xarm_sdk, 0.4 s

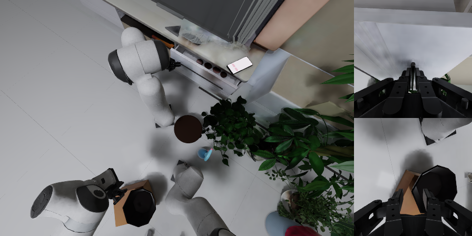R -307 -118 185, 13 -29 -95, 40 -86 32, 35. L 248 562 101, 96 -27 -3, 4 4 100, 8. Camera 33 -1 825, 9 22 -97, 94 -33 1
right.set_servo_cartesian([-306.6, -118.4, 184.7, 161.2, 0.4, 24.6])
right.set_gripper_position(348)
left.set_servo_cartesian([248.2, 561.8, 101.2, 91.6, 3.1, 74.4])
left.set_gripper_position(77)

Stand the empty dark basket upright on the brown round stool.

right.set_servo_cartesian([-399.5, -188.5, 117.2, 154.0, 0.0, 44.7])
right.set_gripper_position(350)
left.set_servo_cartesian([309.1, 600.9, 100.2, 91.4, 1.7, 74.0])
left.set_gripper_position(1)
